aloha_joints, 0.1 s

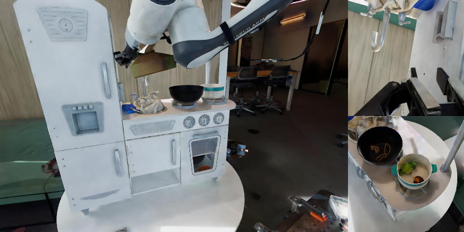R joints 17 2 20 -108 -79 143 82, 640 360 444, 92 -4 -40, -3 99 -17, 34. Camera -5 536 453, 83 -45 -31, -48 -87 -3
[0.290, 0.034, 0.347, -1.893, -1.385, 2.496, 1.434, 0.38]

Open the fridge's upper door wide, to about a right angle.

[0.306, -0.015, 0.365, -1.990, -1.566, 2.618, 1.676, 0.39]
